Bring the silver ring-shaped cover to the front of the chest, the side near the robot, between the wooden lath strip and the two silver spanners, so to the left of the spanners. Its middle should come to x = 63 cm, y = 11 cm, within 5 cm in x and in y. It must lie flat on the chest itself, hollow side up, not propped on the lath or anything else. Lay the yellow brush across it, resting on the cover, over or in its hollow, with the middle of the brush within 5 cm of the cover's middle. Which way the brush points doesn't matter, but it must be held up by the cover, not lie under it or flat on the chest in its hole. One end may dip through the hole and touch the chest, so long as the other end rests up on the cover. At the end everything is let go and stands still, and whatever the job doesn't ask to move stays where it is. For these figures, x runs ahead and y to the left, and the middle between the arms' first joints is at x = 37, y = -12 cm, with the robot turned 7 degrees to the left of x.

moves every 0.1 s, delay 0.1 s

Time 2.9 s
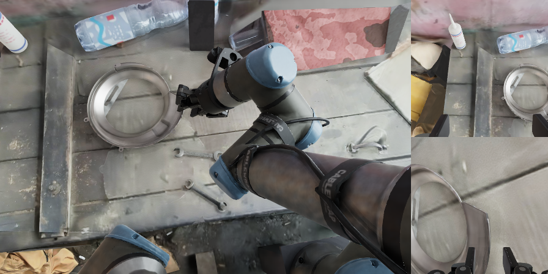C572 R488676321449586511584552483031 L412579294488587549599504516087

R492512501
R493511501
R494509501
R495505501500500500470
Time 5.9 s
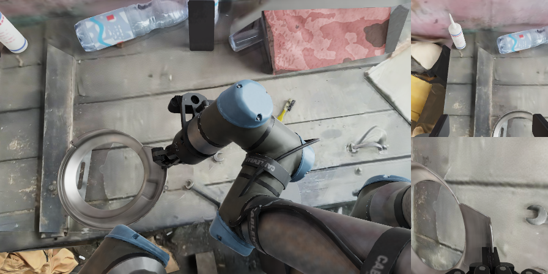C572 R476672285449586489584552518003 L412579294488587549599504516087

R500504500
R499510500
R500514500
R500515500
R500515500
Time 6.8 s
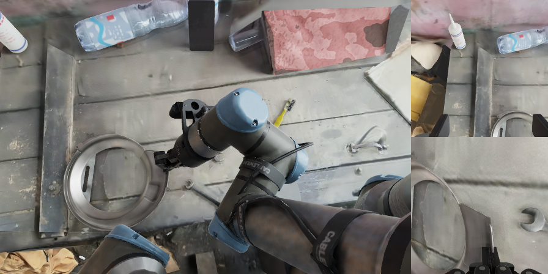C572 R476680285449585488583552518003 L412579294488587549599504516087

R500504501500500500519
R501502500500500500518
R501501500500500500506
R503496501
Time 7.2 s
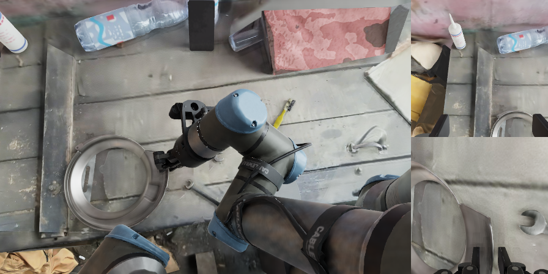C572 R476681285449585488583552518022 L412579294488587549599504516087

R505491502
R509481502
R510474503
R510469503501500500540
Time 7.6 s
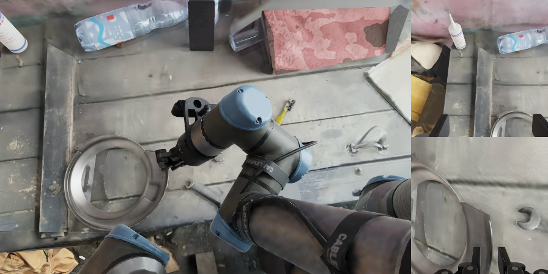C572 R478677285449585488583552518022 L412579294488587549599504516087

R508468503501500500540
R505467502500500500540
R504467502500500500540
R502479501500500500537
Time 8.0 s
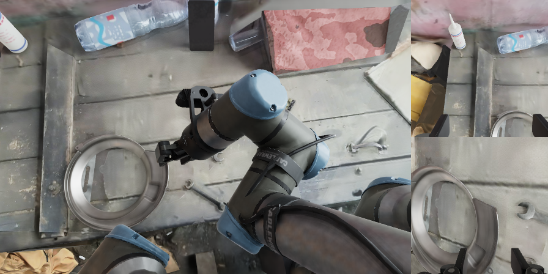C572 R481664286449585488583552518063 L412579294488587549599504516087

R501491501500500500524
R500500501500501500511
hold
hold
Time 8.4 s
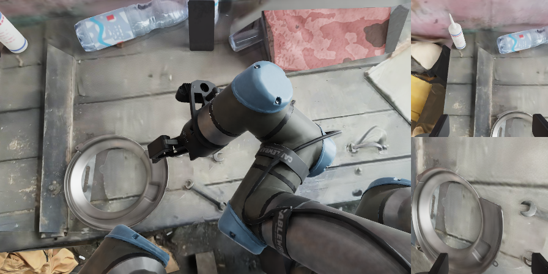C572 R481662286449585489583552518087 L412579294488587549599504516087

hold
hold
R507503505499503497500
R525510518498511491500
R551518534497522484500
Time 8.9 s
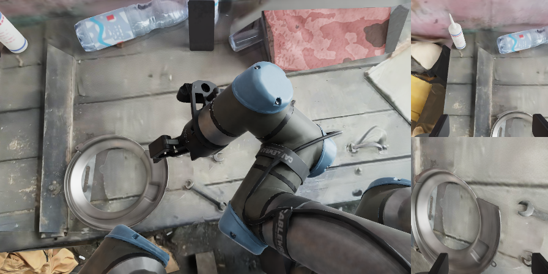C572 R484663288452587490586549514087 L412579294488587549599504516087

R577523543497531478500
R596523542496535474500
R604519533496536473500
R601513523496533475500
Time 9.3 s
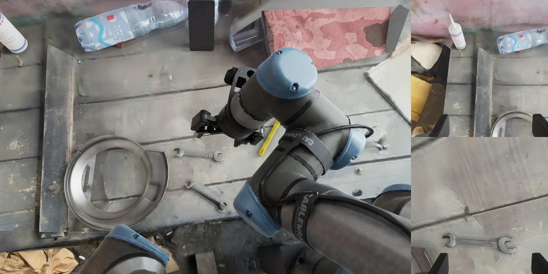C572 R517672302480598500595519474087 L412579294488587549599504516087

R585507513498527479500
R556503506498517486500
R525500502500508494500
R506500501
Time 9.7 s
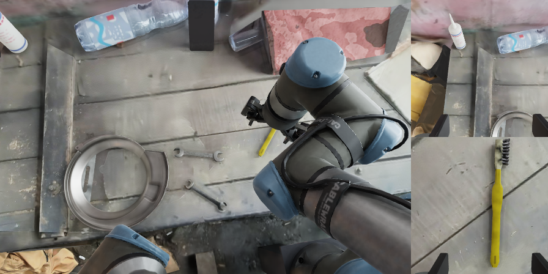C572 R539674305500600500587500451087 L412579294488587549599504516087

hold
hold
hold
R504503503500500500467
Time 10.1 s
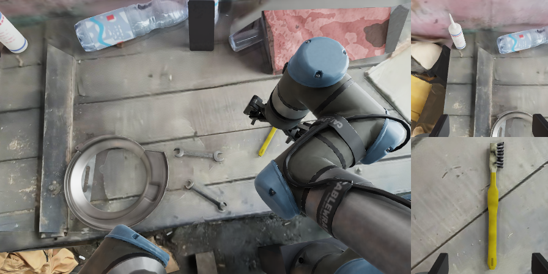C572 R540674306500600500586500450087 L412579294488587549599504516087

R507505506500500500467
R509508508500501500468
R508509507500501500485
R506511506
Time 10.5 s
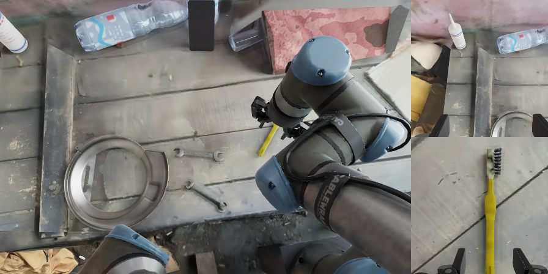C572 R542676307500600500586500449054 L412579294488587549599504516087

R506512505
R504513504
R504514503
R503514501
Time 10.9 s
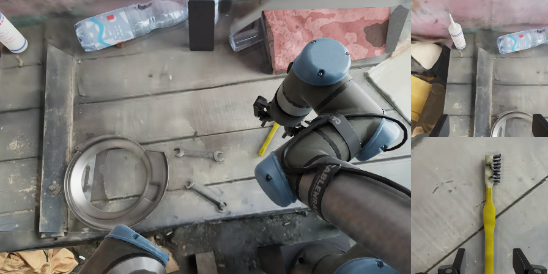C572 R544680309500600500586500449054 L412579294488587549599504516087

R502514501
R501513501
R501511501
R501507500499500500460
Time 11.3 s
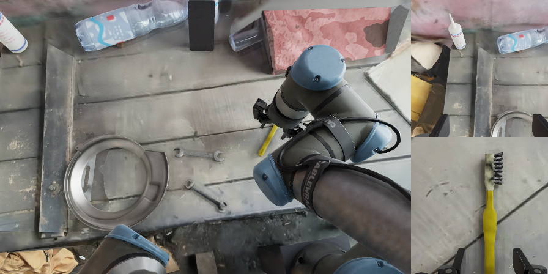C572 R545685310500600500586500449054 L412579294488587549599504516087

R501505500499500500460
R500502500500500500460
R500501501500500500465
R500500500500500500481
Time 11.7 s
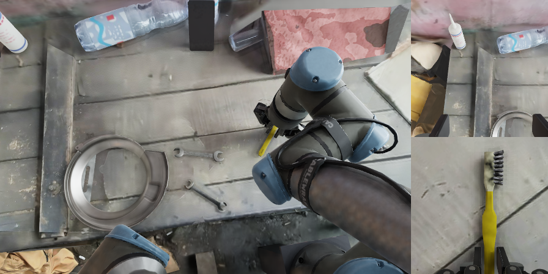C572 R545686310500600500586500449012 L412579294488587549599504516087

R500500500500500500488
R500500500500500500488
R500500500500500500488
R500495500
R500490500
R496473500
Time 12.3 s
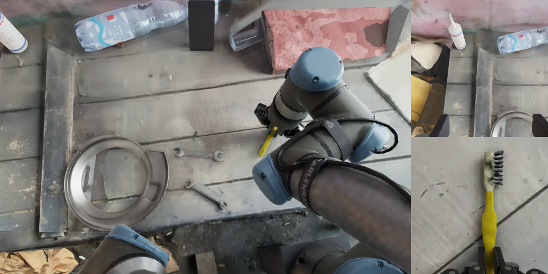C572 R545685309500600499586499449011 L412579294488587549599504516087

R492460499
R484452496
R479456494
R484473496
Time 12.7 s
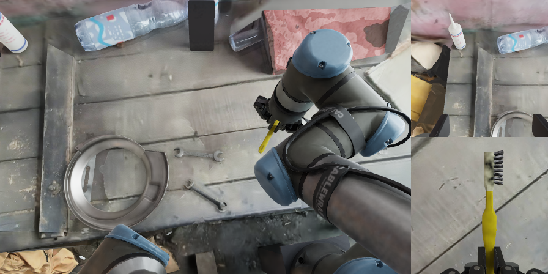C572 R542672308500600499586499449011 L412579294488587549599504516087

R493488499
hold
hold
R489498502
R460496506499500499490
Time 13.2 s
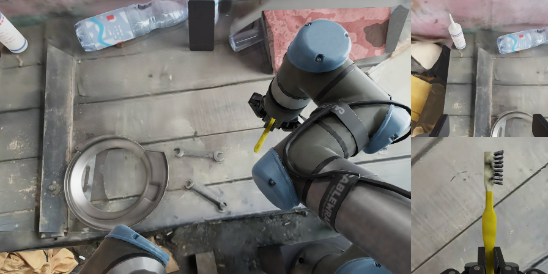C572 R538667308500600499586499449011 L412579294488587549599504516087

R419494506497500498490
R380494499496500497490
R354498481496500496490
R402501481498500497490
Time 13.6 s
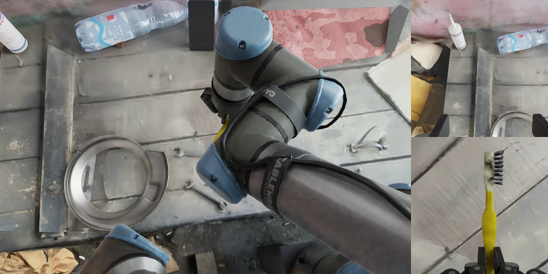C572 R507665308503600496586496449011 L412579294488587549599504516087

R398505466498500496490
R390509448498500495490
R403508453498500496490
R423511449499500497490
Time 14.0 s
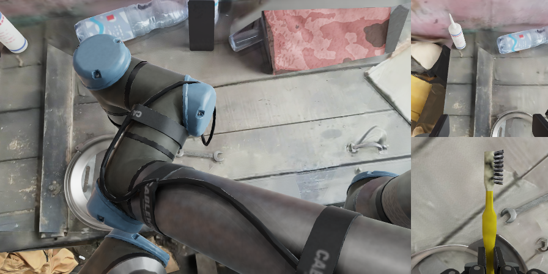C572 R466667294508599493586489449011 L412579294488587549599504516087

R433511449500500497490
R433511446500500497490
R473506475
R494501494
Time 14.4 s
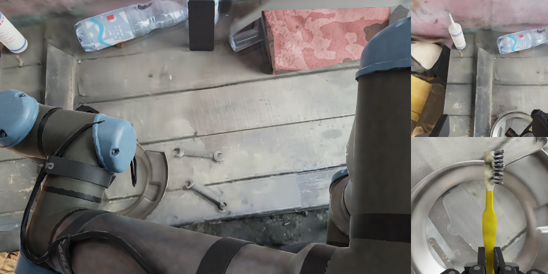C572 R442671276512599493585486449011 L412579294488587549599504516087

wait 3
R498504499
R497509498
R497512498
R499513498
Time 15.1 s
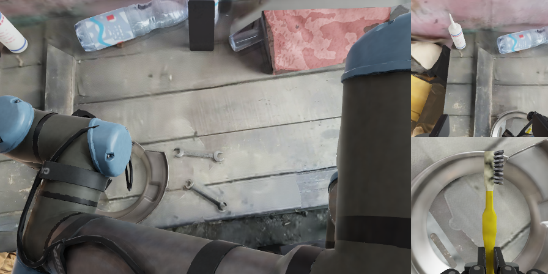C572 R441673276512599493585486449011 L412579294488587549599504516087

R499513498500499499490
R499513498
R499513499
R499512500
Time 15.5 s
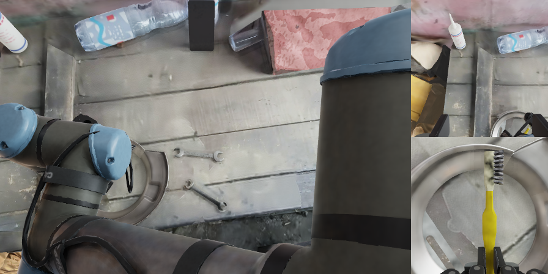C572 R441677275512599493585486450011 L412579294488587549599504516087

R501512499
R501511499
R501508499500500500540
R501505500500500500540
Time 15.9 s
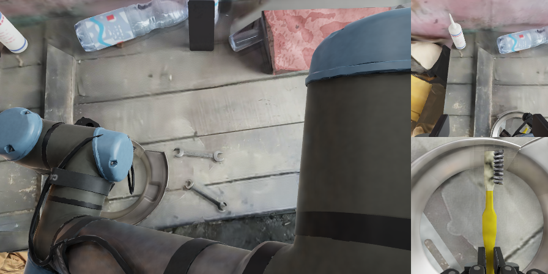C572 R441681275512599493585486450011 L412579294488587549599504516087

R501502500500500500540
R501501500500500500540
R501495500500500499540
R501489500500500499537
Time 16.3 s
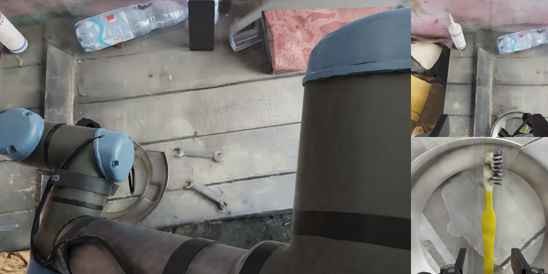C572 R441681275512599493585486450057 L412579294488587549599504516087

R502475501500500500524
R503465501500500501511
R511452504
R517447506
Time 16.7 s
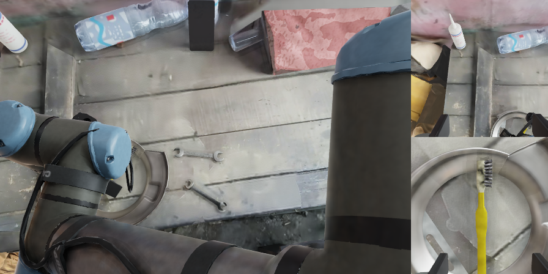C572 R442672275513599493585485450087 L412579294488587549599504516087

R531450511
R539457513
R529475510
R512490504
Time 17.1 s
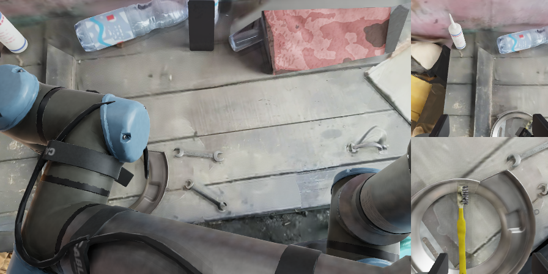C572 R453655279512599493585486450087 L412579294488587549599504516087

hold
hold
hold
hold
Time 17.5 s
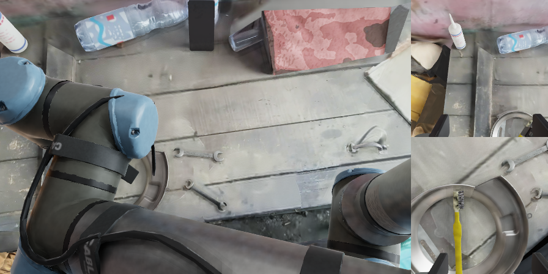C572 R454654279512599493585486450087 L412579294488587549599504516087

hold
hold
hold
hold
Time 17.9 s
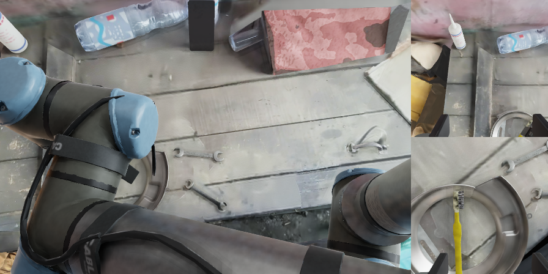C572 R454654279512599493585486450087 L412579294488587549599504516087

hold
hold
hold
hold
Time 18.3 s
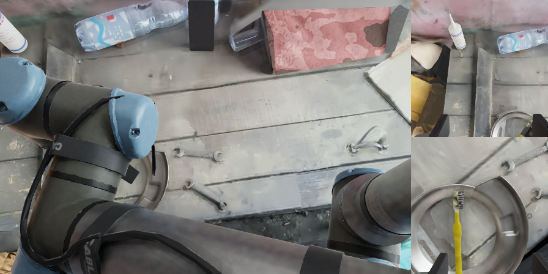C572 R454654279512599493585486450087 L412579294488587549599504516087

done
